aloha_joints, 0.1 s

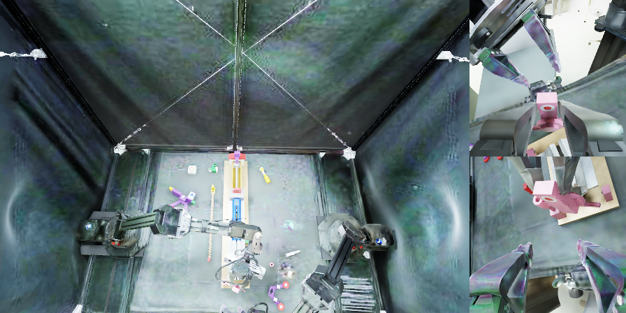R joints 47 53 -50 -49 104 153, -279 0 134, 70 33 -64, -9 -84 -53, 48. L joints -3 46 -36 -56 98 112, -204 -12 142, -80 31 -51, 40 91 -6, 24. Camera -208 17 1216, 45 -1 -89, 2 -100 2
[-0.056, 0.795, -0.622, -0.982, 1.719, 1.951, 0.40, 0.814, 0.922, -0.871, -0.862, 1.811, 2.664, 0.80]

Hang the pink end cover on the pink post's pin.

[-0.056, 0.794, -0.611, -0.982, 1.719, 1.957, 0.00, 0.814, 0.922, -0.871, -0.862, 1.811, 2.664, 0.80]
